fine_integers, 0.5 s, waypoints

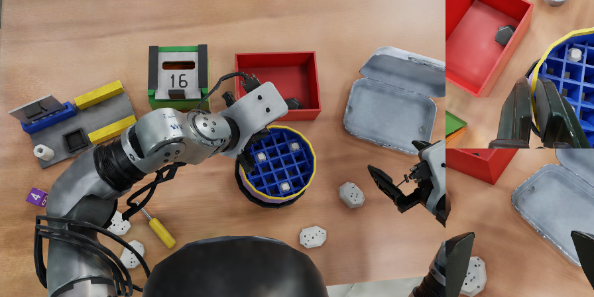R 239 -270 92, 72 34 -60, 42 -91 -2, 82. L 292 -57 105, 27 -60 -75, -90 -44 3, 6. Camera 113 16 689, 25 -1 -97, -4 -100 0
23873,-26993,9162,-25793,-5522,-12870,8158,29229,-5685,10504,22284,-13708,8142,573

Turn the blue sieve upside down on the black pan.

23174,-24883,10081,-24746,-7506,-13211,2394,29023,-5178,10798,21850,-11923,8149,0
